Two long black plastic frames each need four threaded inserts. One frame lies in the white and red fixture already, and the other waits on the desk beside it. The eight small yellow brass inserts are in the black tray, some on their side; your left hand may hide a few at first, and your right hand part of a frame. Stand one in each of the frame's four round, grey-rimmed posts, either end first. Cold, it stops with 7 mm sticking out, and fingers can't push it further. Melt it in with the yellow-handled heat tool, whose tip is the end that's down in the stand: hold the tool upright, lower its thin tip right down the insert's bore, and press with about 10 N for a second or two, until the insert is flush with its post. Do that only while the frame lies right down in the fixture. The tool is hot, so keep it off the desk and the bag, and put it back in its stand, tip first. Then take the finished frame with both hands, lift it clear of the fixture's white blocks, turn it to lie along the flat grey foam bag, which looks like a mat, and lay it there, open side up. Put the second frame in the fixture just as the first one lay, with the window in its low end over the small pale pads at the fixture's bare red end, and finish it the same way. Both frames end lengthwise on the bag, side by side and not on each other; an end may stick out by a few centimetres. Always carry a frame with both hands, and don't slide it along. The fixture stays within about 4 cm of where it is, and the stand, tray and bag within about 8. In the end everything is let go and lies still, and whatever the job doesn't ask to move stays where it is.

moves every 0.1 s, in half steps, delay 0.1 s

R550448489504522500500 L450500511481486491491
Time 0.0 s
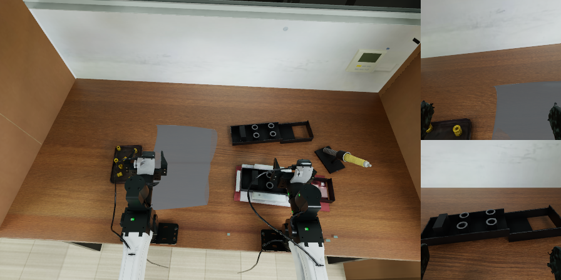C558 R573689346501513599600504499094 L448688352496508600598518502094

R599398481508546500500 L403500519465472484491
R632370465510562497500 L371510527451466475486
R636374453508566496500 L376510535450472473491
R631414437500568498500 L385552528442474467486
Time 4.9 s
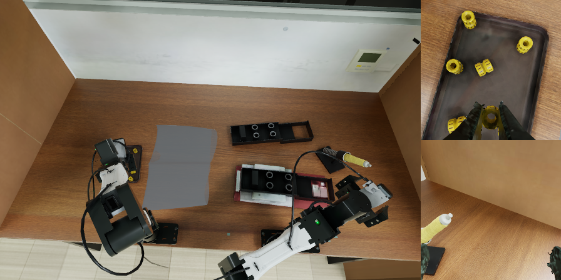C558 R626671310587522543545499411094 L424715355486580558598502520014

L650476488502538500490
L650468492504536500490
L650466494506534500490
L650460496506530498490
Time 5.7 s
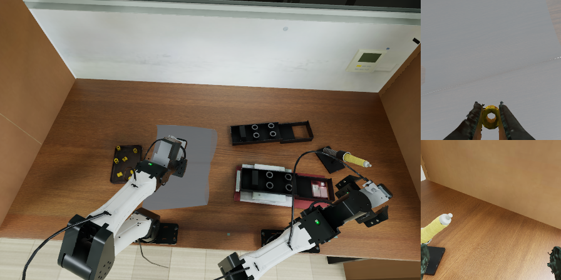C558 R626671310587522543545499411094 L480707350519581556594502466014

L652466492502528496490
L654464492504530496490
L660464492504532494490
L660464492504534494490
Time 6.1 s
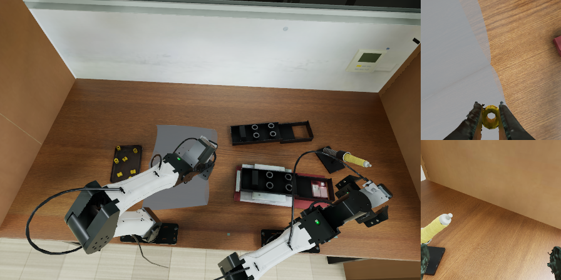C558 R626671310587522543545499411094 L505704347530582549584502446014

L662464489504536494490
L663464485502540494490
L667466481502544494490
L667468477500546496490
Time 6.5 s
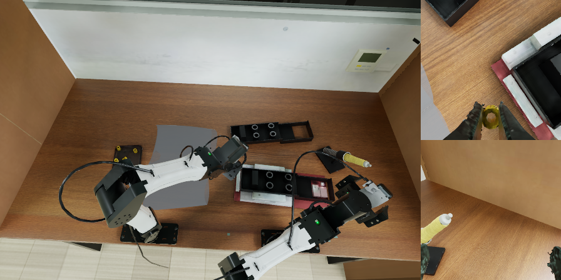C558 R626671310587522543545499411094 L531701346540581542572501431014

L667470471500548498490
L665472471500550498490
L665470469500552496490
L636500465496548502490
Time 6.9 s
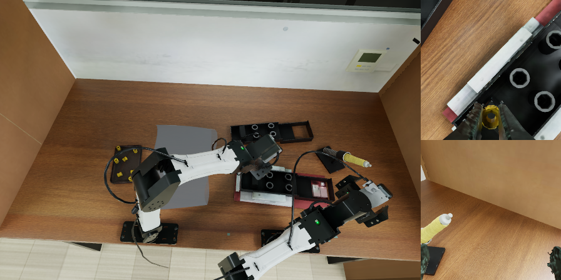C558 R626671310587522543545499411094 L557698343547582531554501416014

L610530460494542506490
L574550464494530506490
L555554473496520502490
L535526482498512498490
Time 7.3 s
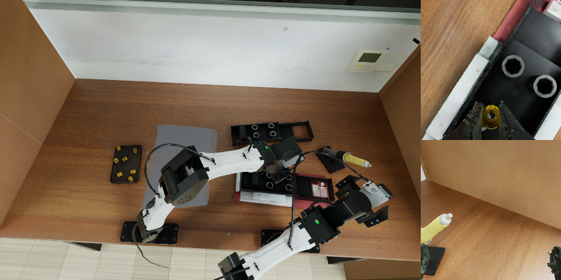C558 R626671310587522543545499411094 L569707339547586521540500408014

L527500489500508494490
L523484489502506492490
L521482489502506492490
L519484489502506494490
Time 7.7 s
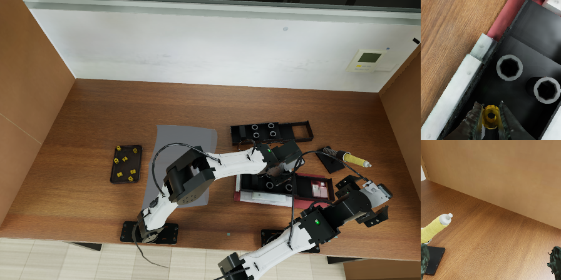C558 R626671310587522543545499411094 L571709339547586520539500408014

L517486489502506494490
L516486491502504494490
L510492493
L506494498
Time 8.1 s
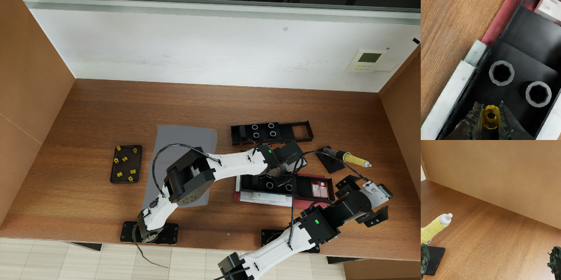C558 R626671310587522543545499411094 L572708338549585519537500407014

L504494500
L502496502
hold
hold
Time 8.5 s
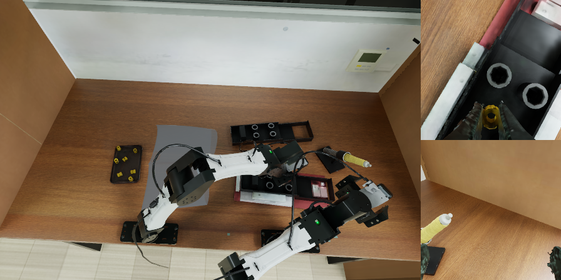C558 R626671310587522543545499411094 L573707338550585519537499407014

hold
L508504500498500502490
L518508501
L524518499498502502490
L522534497496502506490
L512534495496502508490
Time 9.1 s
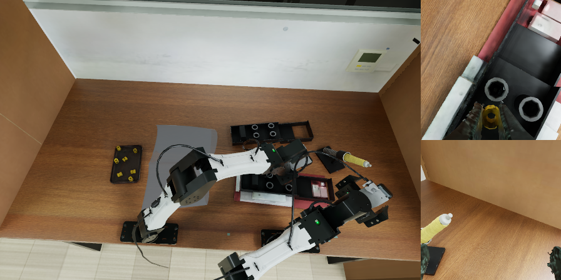C558 R626671310587522543545499411094 L577706338552583520536499407014

L502524496496502506490
L496516496
L496512496
L494512498
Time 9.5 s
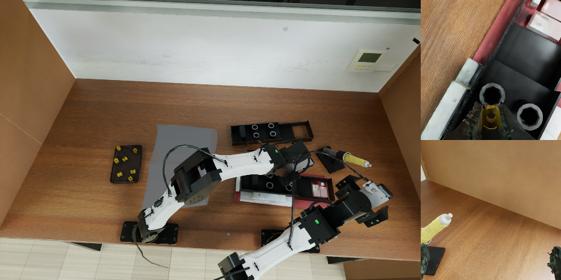C558 R626671310587522543545499411094 L578708338551584519536499407014

L494512498
L496512498
L496512500
L498508500
